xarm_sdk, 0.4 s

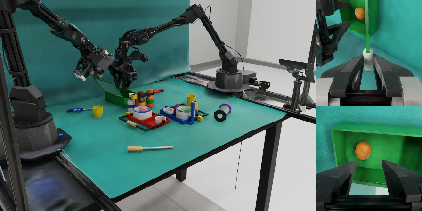R 235 -1 69, 18 -1 -98, -98 -10 -18, 38. L 213 123 151, 35 -52 -78, -7 82 -57, 11. Camera -876 703 463, 72 -60 -35, -64 -77 0
right.set_servo_cartesian([234.6, -1.0, 69.2, -169.6, -1.8, -84.4])
right.set_gripper_position(494)
left.set_servo_cartesian([212.6, 122.5, 150.5, -143.7, 14.1, -164.8])
left.set_gripper_position(145)

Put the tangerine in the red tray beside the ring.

right.set_servo_cartesian([243.2, 4.5, 73.8, -168.6, 0.0, -85.1])
right.set_gripper_position(500)
left.set_gripper_position(0)
